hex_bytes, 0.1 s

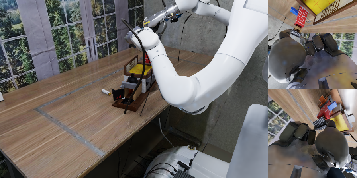R 100 316 1149, -7 100 5, 90 9 -43, 44, tips -73 -133 230, -72 -190 231, -38 -144 129, -10 -143 128, 2 -156 117. L 66 301 1071, 45 70 56, -77 0 63, 57, tips -71 130 225, -70 199 225, -30 148 125, -9 148 127, 6 160 114. Camera 550, 0 48 88, 100 0 0

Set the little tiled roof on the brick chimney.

7FD7FE8107D67EC7C3B2D8008008008008008008008008008008008008008008008008008008008008005D7800800800800800800800800800800800800800800800
